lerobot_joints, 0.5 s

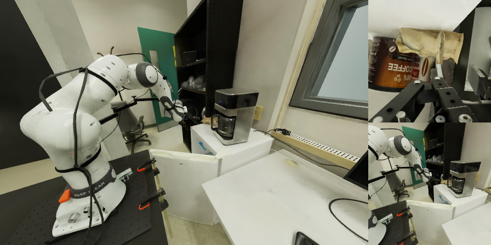R joints 42 55 -4 -85 -113 141 133, 699 442 242, 92 -2 -39, -5 99 -15, 35. Camera 224 -382 642, 34 84 -42, 91 -40 -7
{"j1.pos": 42.4, "j2.pos": 54.9, "j3.pos": -4.1, "j4.pos": -84.6, "j5.pos": -112.8, "j6.pos": 140.8, "j7.pos": 132.7, "grip.pos": 40}

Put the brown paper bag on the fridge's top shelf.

{"j1.pos": 39.8, "j2.pos": 61.4, "j3.pos": -1.9, "j4.pos": -74.1, "j5.pos": -109.2, "j6.pos": 142.7, "j7.pos": 133.5, "grip.pos": 40}
